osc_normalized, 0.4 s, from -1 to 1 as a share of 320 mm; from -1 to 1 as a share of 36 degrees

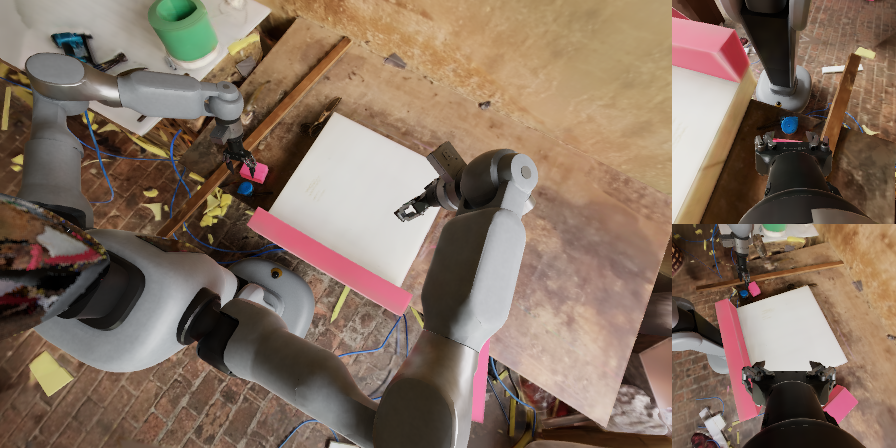R 438 -415 383, 13 28 -95, 91 -42 0, 101. L 390 152 84, -36 -9 -93, -22 98 -1, 75. Camera 140 -359 1072, 23 12 -97, 44 -90 0

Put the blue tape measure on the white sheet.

[0.000, 0.000, 0.000, 0.000, 0.000, 0.000, -1.00, -0.007, -0.007, -0.006, 0.016, 0.007, -0.033, -0.50]
